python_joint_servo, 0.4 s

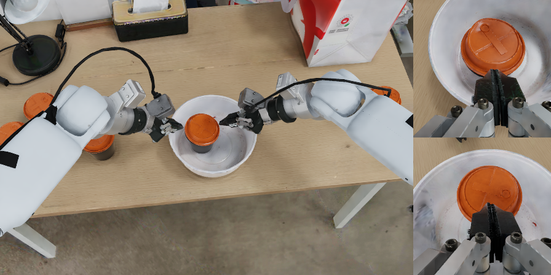R joints 34 48 -73 74 70 -22 -40, 636 -48 150, 25 72 -65, 94 -34 -1, 0. L joints -51 -56 96 -73 -82 22 41, 636 58 152, 23 -60 -77, -94 -35 -1, 0. Camera 175 54 1004, 44 -6 -89, -13 -99 0
right.servo_j([0.592, 0.835, -1.282, 1.287, 1.224, -0.385, -0.706])
right.gripper.move(0.000)
left.servo_j([-0.889, -0.971, 1.679, -1.280, -1.439, 0.392, 0.712])
left.gripper.move(0.000)

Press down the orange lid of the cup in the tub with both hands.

right.servo_j([0.580, 0.869, -1.282, 1.255, 1.226, -0.378, -0.703])
left.servo_j([-0.869, -1.004, 1.678, -1.252, -1.452, 0.386, 0.701])
